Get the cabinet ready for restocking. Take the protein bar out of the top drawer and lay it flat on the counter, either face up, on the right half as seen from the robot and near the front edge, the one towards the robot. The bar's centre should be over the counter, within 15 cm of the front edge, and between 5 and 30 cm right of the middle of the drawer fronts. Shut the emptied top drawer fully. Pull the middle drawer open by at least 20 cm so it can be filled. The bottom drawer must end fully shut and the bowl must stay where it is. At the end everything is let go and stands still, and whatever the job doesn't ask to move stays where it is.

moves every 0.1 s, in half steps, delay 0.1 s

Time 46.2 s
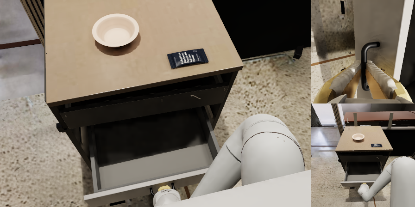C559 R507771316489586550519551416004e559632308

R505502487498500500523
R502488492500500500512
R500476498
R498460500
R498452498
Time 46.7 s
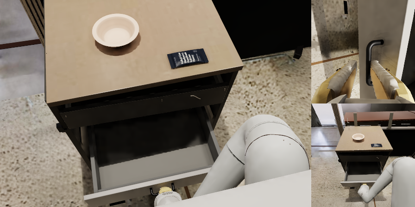C559 R508769313490587548519549415026e560628305

R499428494504498501527
R503410486504498501527
R501396484506500501540
R502390480504500501540
R500430492504498501540
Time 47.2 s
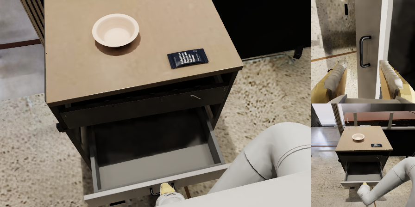C559 R509750307490587547519548415074e565611286

R498472508506500501540
R497496504502500500540
R497496506502500500540
R497496506502500500532
R497496506502500500517
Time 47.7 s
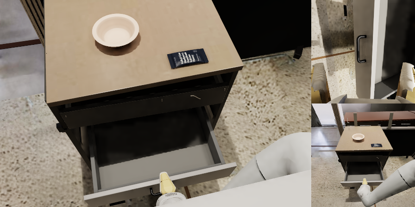C559 R509745306490587549519550415149e566604275

R497496504502500500505
R498496502
hold
hold
hold
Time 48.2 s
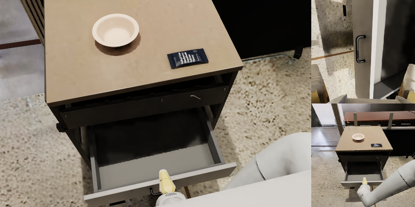C559 R509744307489586549519550416159e566604275

hold
hold
hold
hold
hold
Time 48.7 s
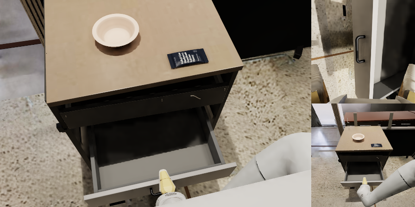C559 R509744307489586549519551416159e566604275

hold
hold
hold
hold
hold
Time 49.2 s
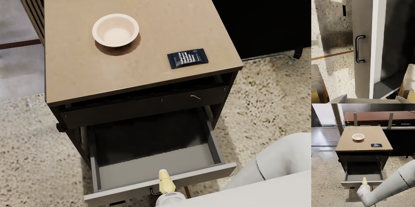C559 R509744307489586549519551416159e566604275

done
